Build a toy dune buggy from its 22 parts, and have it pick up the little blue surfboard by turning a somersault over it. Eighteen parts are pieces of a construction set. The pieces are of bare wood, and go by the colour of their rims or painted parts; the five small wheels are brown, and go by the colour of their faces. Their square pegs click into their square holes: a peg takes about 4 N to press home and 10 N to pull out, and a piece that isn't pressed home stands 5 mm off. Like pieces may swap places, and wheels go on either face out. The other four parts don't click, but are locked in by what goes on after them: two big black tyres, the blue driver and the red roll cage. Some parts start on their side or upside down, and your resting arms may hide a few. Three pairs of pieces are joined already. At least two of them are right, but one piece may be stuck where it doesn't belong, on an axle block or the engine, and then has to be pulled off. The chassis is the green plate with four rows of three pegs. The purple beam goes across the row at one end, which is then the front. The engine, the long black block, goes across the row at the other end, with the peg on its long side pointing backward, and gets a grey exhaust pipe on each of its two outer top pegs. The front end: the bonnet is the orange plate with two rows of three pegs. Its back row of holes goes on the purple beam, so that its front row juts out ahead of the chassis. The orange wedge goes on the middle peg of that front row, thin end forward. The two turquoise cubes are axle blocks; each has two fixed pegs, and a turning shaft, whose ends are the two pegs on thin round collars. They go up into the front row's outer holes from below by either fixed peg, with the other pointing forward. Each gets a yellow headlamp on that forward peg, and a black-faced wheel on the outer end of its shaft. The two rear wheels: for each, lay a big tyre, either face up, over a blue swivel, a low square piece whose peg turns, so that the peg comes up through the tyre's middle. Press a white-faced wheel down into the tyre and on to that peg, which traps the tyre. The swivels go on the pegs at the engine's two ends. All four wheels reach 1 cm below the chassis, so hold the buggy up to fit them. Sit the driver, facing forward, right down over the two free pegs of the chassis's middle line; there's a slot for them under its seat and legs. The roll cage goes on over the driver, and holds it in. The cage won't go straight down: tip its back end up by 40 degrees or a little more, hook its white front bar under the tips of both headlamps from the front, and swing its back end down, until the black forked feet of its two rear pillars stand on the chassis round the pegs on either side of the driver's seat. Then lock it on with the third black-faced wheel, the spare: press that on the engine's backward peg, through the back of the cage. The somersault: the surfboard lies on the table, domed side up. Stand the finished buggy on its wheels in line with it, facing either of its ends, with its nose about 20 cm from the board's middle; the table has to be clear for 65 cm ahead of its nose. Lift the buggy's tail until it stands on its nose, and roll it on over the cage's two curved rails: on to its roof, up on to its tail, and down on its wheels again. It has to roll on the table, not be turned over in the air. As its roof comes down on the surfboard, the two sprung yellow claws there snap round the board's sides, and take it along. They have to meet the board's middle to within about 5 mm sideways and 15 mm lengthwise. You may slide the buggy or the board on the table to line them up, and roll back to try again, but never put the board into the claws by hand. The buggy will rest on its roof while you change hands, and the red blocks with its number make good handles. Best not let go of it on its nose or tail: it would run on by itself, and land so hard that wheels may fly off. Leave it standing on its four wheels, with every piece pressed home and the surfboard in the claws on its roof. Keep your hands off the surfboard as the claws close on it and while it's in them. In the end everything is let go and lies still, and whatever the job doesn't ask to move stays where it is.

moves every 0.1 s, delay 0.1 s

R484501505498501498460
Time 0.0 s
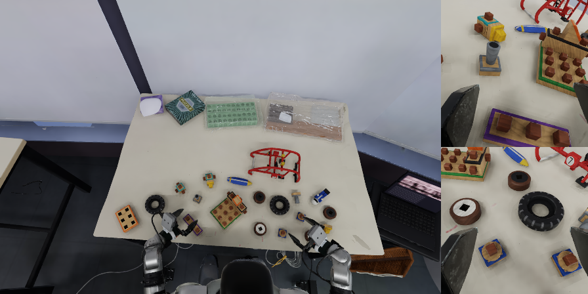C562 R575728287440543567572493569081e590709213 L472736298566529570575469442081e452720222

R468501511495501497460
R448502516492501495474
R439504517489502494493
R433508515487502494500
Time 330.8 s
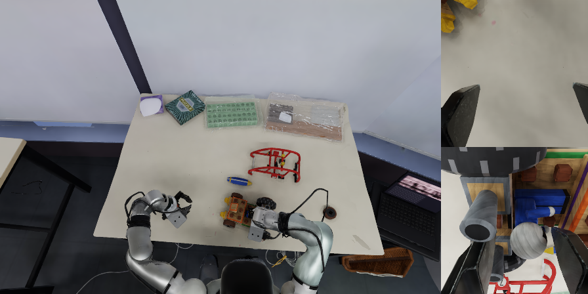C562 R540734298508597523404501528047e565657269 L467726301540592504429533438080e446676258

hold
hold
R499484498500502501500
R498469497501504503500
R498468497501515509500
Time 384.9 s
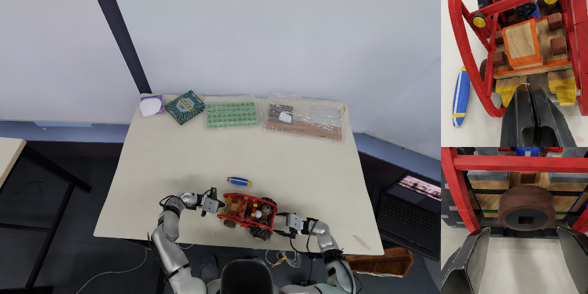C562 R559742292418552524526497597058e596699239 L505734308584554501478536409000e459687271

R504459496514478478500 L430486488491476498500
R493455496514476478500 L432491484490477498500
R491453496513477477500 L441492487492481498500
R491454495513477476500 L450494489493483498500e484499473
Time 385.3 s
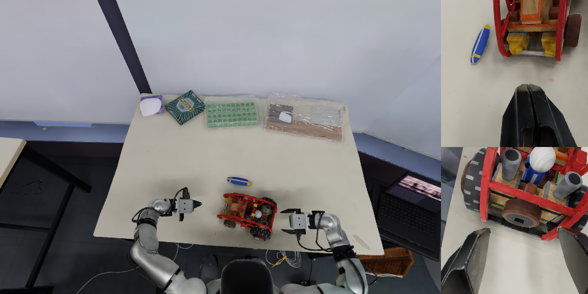C562 R561727291428569513497479598058e598688240 L481727307582553521505529405000e447681261

R490457495513477476500 L464497492494488498500e489502481
R489460496513478476500 L471495496496490499500
R478476494513478476500 L485495499499495499500
R468491493512479475500 L491497499499497500500
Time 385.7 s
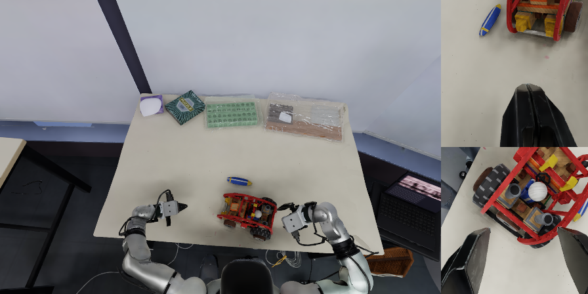C562 R556711290447585507462469587058e597680245 L469726304579554529519523405000e443680255

R460503491511479475500 L496500498
R459505492512480475500e474489540 L497501498
R460507492513481475500e466484540 L497500498
R462510492512481474500 L497500498
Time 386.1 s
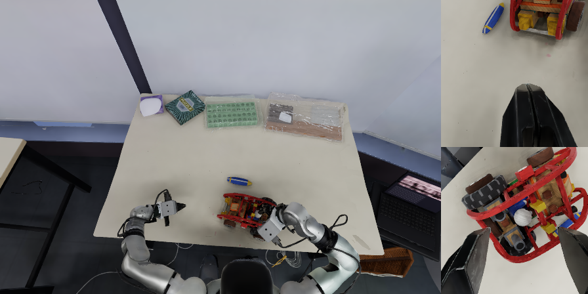C562 R538708287474596511426473562058e587677260 L468726304579554530520523405000e443680254

R468524494512481475500 L498501499
R475532498513481475500
R485534502513484479500e462492518
R489530504512486482500e467490512
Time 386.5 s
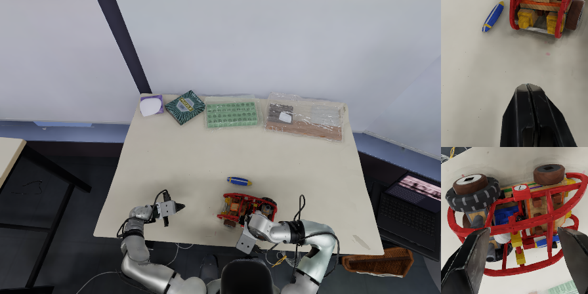C562 R526717285499598520408491537058e573674271 L467726304579554530521522405000e442680254

R496526505508492489500
R498524504504495493500
R500513506503499498500
R499506504e496496500
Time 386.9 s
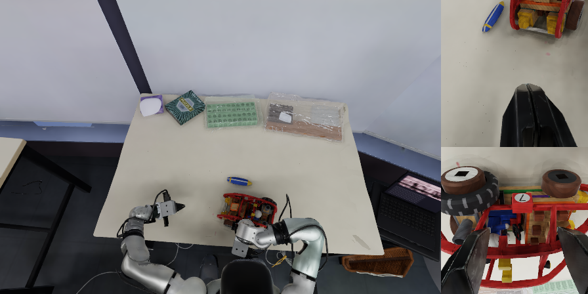C562 R526725285508596525404500529058e567672274 L467726304579554530521522405000e442680254

R499500504e498494499
hold
hold
hold
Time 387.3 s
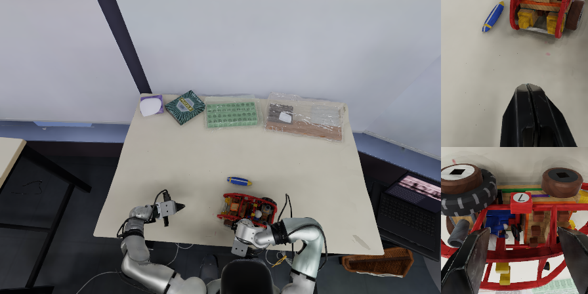C562 R526725286507596527404499529058e566672274 L467726304579554530521522405000e443680254

hold
R500508502500500500482
R501517503498499500482
R501515503499499500490
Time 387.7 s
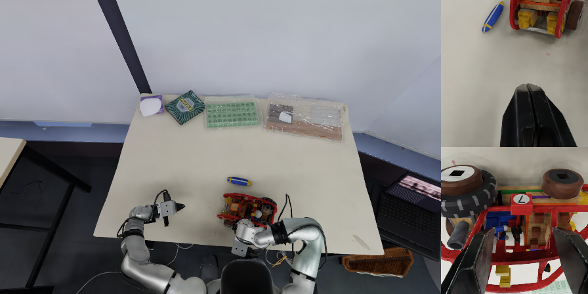C562 R526727286507596525405499530042e566672274 L467726304579554530521522405000e443680254

R500513503e496497500
R499513503500499500500e495495501
R501516501
R501512500
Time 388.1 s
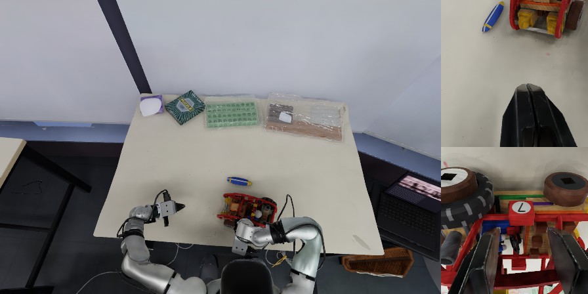C562 R526731287507596526404499529041e565673274 L467726304579554530521522405000e443680254

R501509500
R500508501
R500509501
R499508502
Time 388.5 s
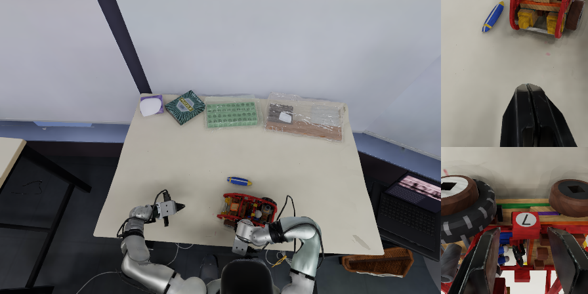C562 R526735287507597524404500529041e565674275 L467726304579554530521522405000e443680254

R499508502
R499507502
R499505502
R500502502
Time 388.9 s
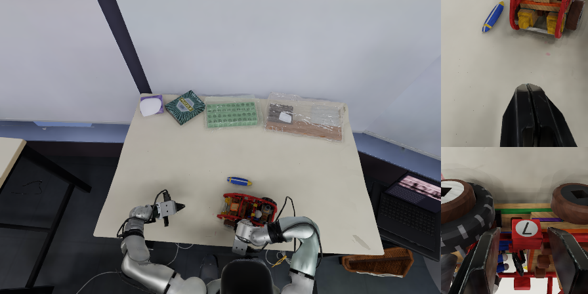C562 R527737287507597524404500529041e565675275 L467726304579554530521522405000e443680254

Re498496500
Re498496500
hold
hold
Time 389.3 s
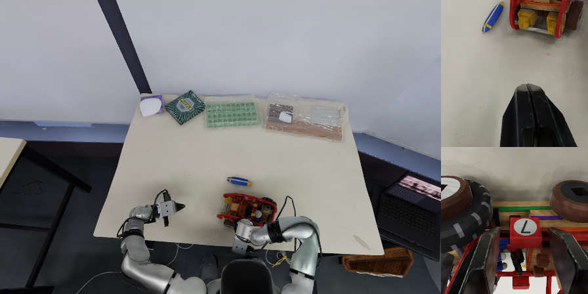C562 R526737288507596525404499529041e564675275 L467726304579554530521522405000e443680254

hold
hold
R499500499499500500469
R499500500500499500469
R499500500500499500482
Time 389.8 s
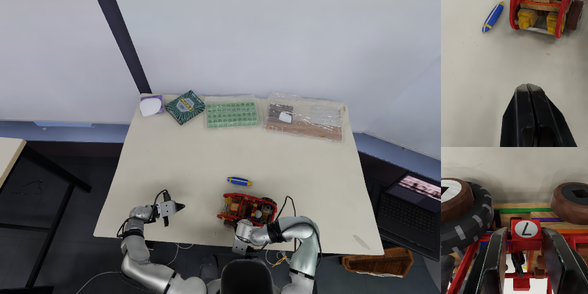C562 R526738288507597525404500529026e564675275 L467726304579554530521522405000e443680254

R500500500500499500487
R500500500500500500487
R500499501500500500487
R500485501
R500470500
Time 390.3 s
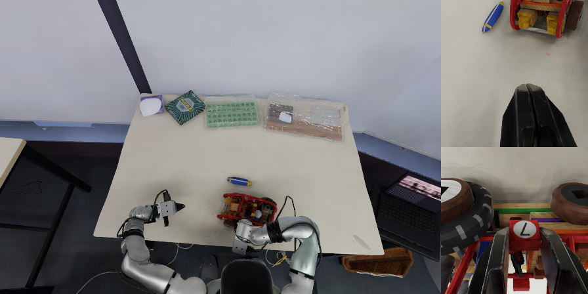C562 R526737287507597524404500528024e565674275 L467726304579554530521522405000e443680254

R514466506
R526469513502498502490
R542483519
R547492519501496500490
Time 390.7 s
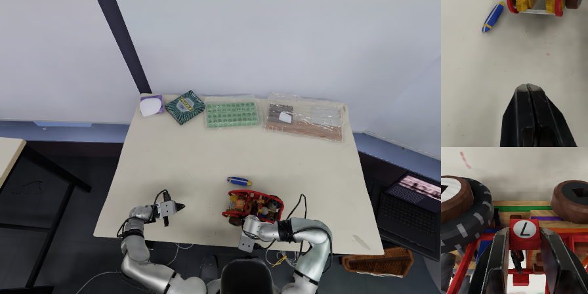C562 R534729289507597523404500529024e572669270 L467726304579554530521522405000e443680254

R550499522502495500490
R553500524503496499490
R554500525503497499490
R554500525503497499490
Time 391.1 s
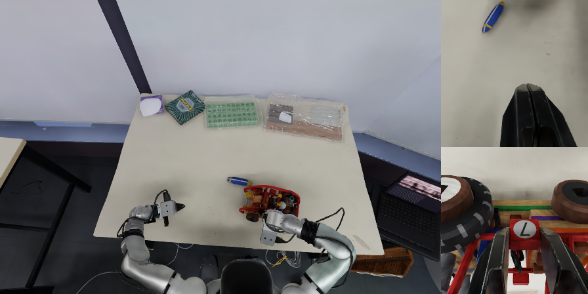C562 R554729295505597522403500525024e585668260 L467726304579554530521522405000e443680254

R555499526503497499490
R557499526502498499490
R558499526502498499490
R559498526
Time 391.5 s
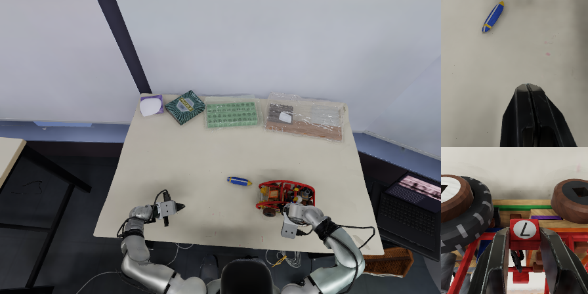C562 R572731302503598522402498521024e589669257 L467726304579554530521522405000e443680254

R561497526503500498490
R562497526503500498490e492512514
R553500522503500498490e489513516
R544501519504501499490
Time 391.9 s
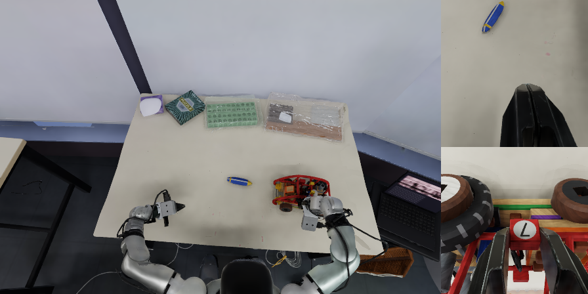C562 R588733307503598521402499518024e588672259 L467726304579554530521522405000e443680254

R529506511503502498490
R519511506502502498490
R512512501
R507512500
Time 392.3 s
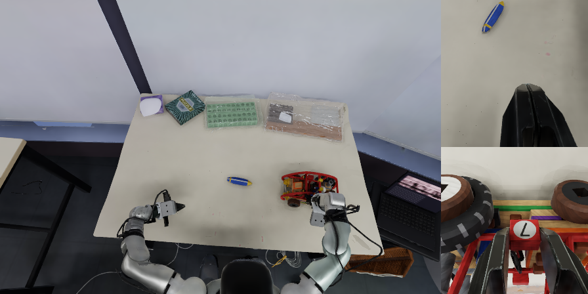C562 R596736311503597524402498518024e585675263 L467726304579554530521522405000e443680254

R506507500
R505503501
R504501501
R503501501
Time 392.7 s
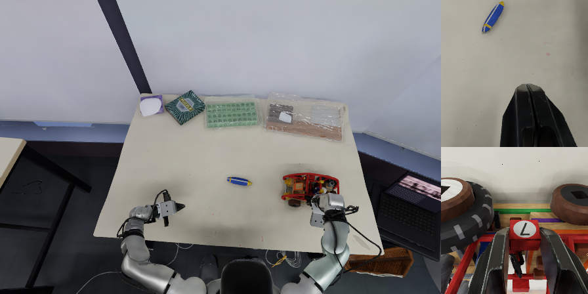C562 R597737311504597524402499519024e585677264 L467726304579554530521522405000e443680254

R503501500
R502501500
R502501500
R502501500
R502501500
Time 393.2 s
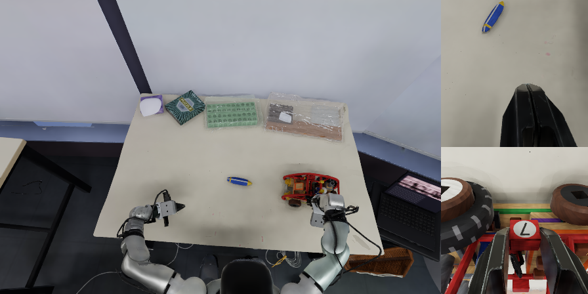C562 R598737311504597524402499519024e585677264 L467726304579554530521522405000e443680254

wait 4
R501501500500500500514
R501501500500500500514
R501501498499500500510
hold
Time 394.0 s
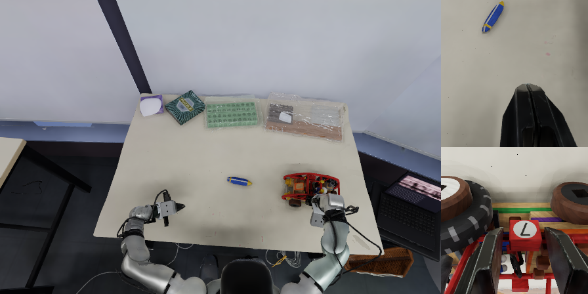C562 R598738311504597525402499519036e585677264 L467726304579554530521522405000e443680254

hold
hold
R500481495
R499463491
